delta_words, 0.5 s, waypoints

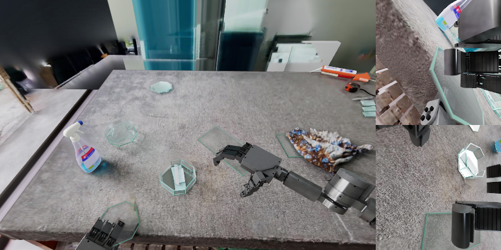R 173 600 351, -36 93 -8, 34 5 -94, 121, tips -60 -29 152, -100 -166 147, -76 -187 143, -6 -90 65. L -274 726 208, 3 78 62, 13 -62 77, 0, tips -58 92 120, -59 120 117, -22 86 71, -11 105 32. Base. Camera 730, -1 69 73, 100 1 0

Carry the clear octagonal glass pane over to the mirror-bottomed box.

R right 0 open 2t500499500i501501500m501501500r500500500 L right 1 up 20 away 4 tipnear 1 close 1t501503495i501498499m500503506r500500500 B500500500
